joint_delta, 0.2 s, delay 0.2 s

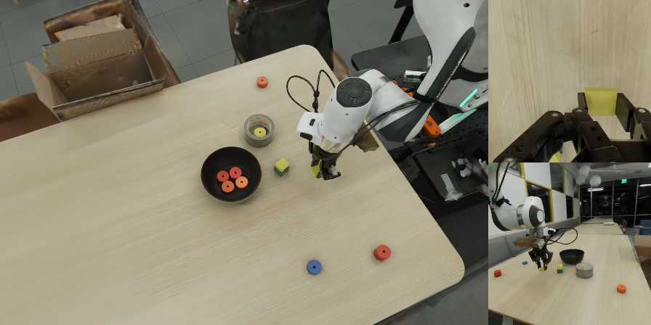R joints 9 24 6 -131 -8 157 17, 518 144 60, 2 -1 -100, -7 100 -1, 31. Camera 838 505 958, -12 -44 -89, -96 29 -1

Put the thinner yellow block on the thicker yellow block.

R403486546623520348248469
